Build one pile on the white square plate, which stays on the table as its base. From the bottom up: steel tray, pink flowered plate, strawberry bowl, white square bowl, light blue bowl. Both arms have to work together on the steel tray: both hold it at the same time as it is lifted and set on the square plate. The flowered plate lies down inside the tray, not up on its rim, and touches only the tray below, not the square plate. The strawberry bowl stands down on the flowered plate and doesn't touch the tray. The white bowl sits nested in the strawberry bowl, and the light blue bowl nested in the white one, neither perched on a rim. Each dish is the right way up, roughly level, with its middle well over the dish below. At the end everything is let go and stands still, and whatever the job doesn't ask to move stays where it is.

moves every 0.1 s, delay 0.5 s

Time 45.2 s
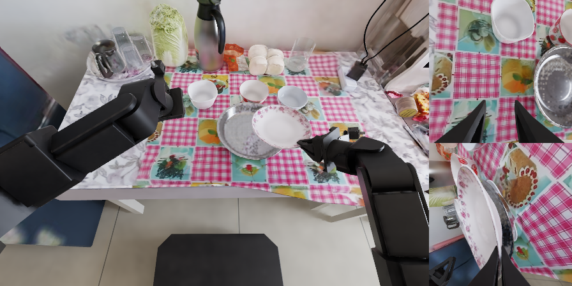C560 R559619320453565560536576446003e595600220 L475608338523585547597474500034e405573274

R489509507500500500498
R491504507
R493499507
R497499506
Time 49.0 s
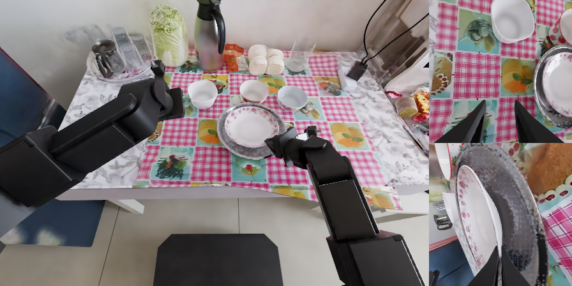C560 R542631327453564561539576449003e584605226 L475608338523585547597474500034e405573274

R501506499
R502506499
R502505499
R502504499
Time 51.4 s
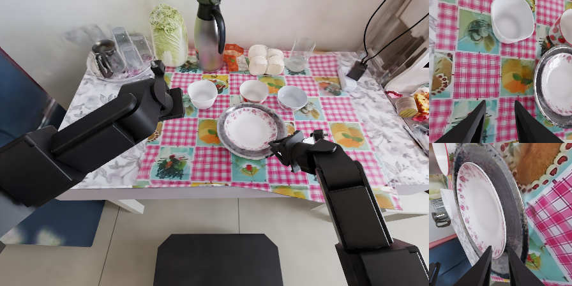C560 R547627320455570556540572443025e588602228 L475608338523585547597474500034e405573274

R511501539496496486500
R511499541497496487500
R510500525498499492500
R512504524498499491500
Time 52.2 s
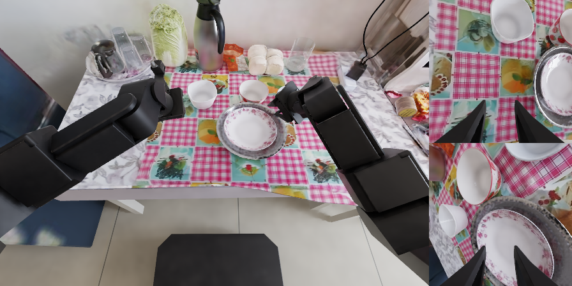C560 R547615350469583547566554448033e595587266 L475608338523585547597474500034e405573274

R502511520497497493500
R502509525497497491500
R502499525499498493500
R503500519499499494500
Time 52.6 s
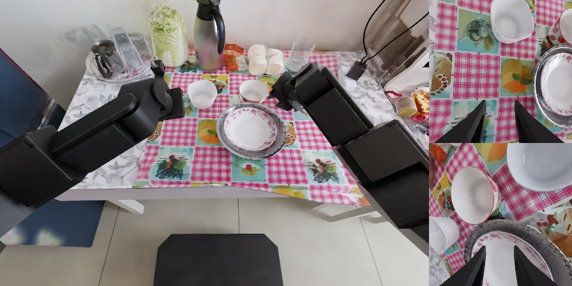C560 R551617362479588543574543448033e594580277 L475608338523585547597474500034e405573274

R503502509499499496500
R501503507499499497500
R500501509500499497500
R500499511500499497500
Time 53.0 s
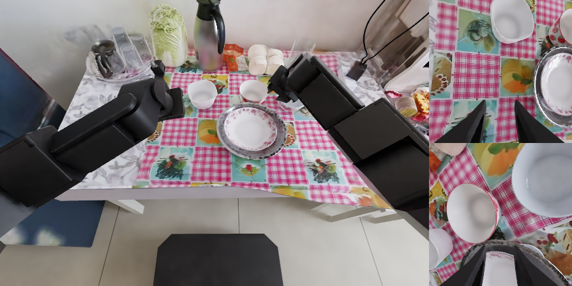C560 R551620369484591538579535450033e591575285 L475608338523585547597474500034e405573274

R499498511500498497500
R501499510500499497500
R502500509500499497500
R500499508
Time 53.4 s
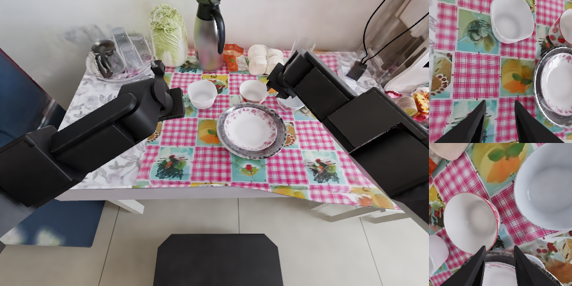C560 R552623372488593536581530450033e588572289 L475608338523585547597474500034e405573274

R500497506
R500496504
R500495503
R499495503
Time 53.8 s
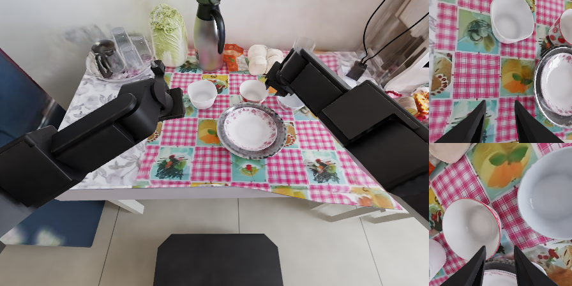C560 R552624375490593535583527451033e586570291 L475608338523585547597474500034e405573274

R500495503
R499496502
R499498501
hold
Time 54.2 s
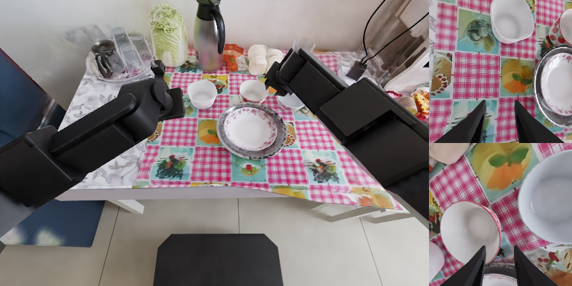C560 R552625375490593534583527451033e585569292 L475608338523585547597474500034e405573274

hold
R497508501
R496515502
R496521499
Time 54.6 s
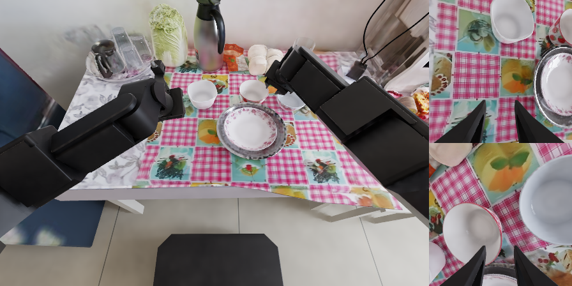C560 R552624376491593535583527451033e585569292 L475608338523585547597474500034e405573274

R499516497
R502514497
R502514498
R500515497
R499514496
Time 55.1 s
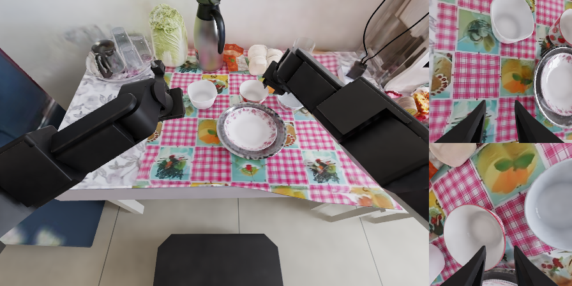C560 R550626378491592537584527454033e583570293 L475608338523585547597474500034e405573274

R499514496
R499514496
R499515495497502501500
R500511495
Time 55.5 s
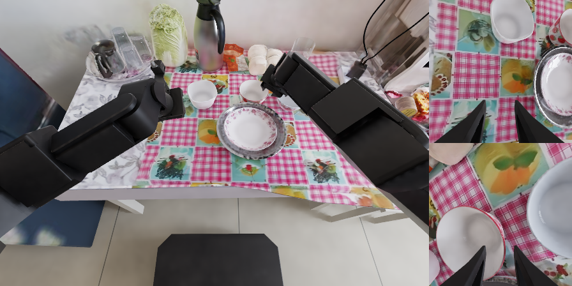C560 R550630378492593537585526453033e581570293 L475608338523585547597474500034e405573274

R500508496
R501505497
R501504497
R500504497
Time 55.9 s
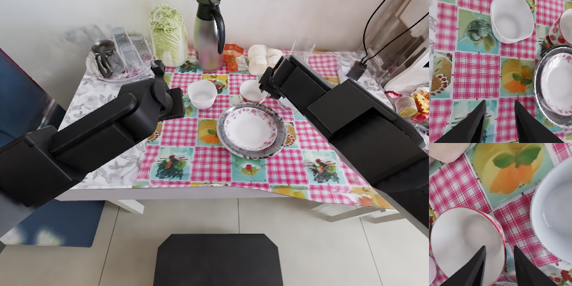C560 R550632379493593537585525453033e580570294 L475608338523585547597474500034e405573274

R500504497
R500503497
R500503497
R500503498
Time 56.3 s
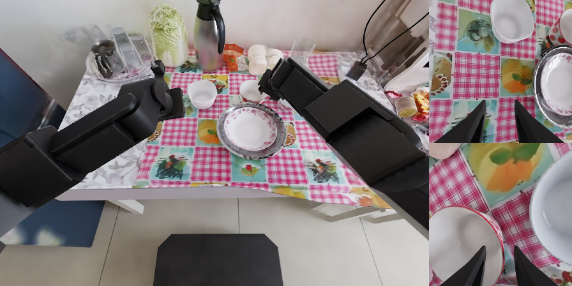C560 R550634378493593536584525452033e579570294 L475608338523585547597474500034e405573274

R500502498
R500501498
hold
hold
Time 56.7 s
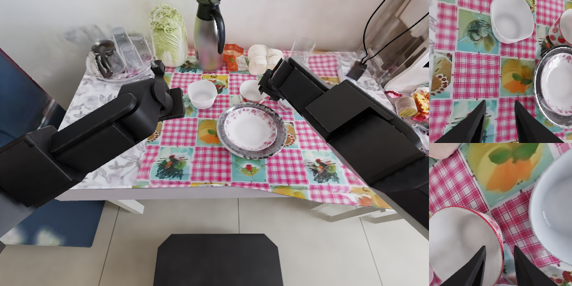C560 R550634378492593536584525452033e579571294 L475608338523585547597474500034e405573274

hold
hold
hold
hold
